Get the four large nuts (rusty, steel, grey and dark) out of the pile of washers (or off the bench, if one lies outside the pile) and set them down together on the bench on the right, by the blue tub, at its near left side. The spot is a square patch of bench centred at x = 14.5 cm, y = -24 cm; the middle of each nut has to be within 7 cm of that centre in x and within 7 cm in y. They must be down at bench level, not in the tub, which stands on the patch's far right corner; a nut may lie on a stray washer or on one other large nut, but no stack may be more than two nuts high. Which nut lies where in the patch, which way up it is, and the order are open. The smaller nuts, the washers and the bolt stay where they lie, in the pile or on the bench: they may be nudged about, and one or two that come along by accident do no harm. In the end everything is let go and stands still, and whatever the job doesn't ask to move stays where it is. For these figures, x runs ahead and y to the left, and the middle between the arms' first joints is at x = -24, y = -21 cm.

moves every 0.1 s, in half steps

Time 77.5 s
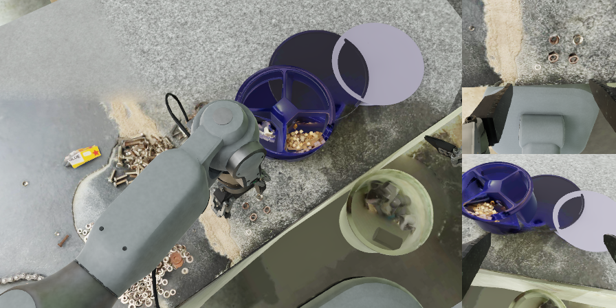C573 R594692328445560558573500569101e653651195 L508725294513598484580500560070e444638235

hold
hold
hold
hold
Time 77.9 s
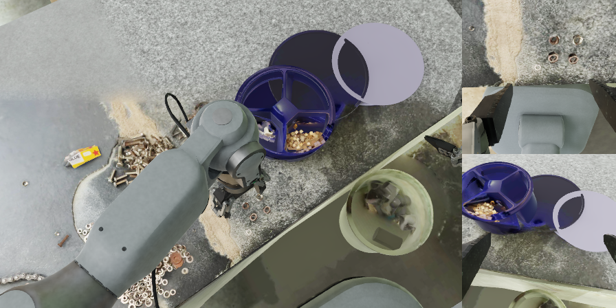C573 R594692328445560558573500569101e653651195 L508725294513598484580499560070e444638235

hold
hold
hold
hold
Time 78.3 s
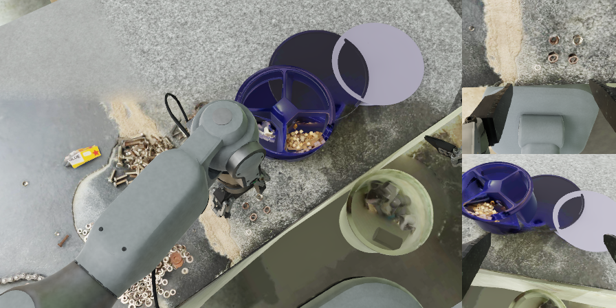C573 R594692328445560558573500569101e653651195 L508725294513598484580499560070e444638235

done
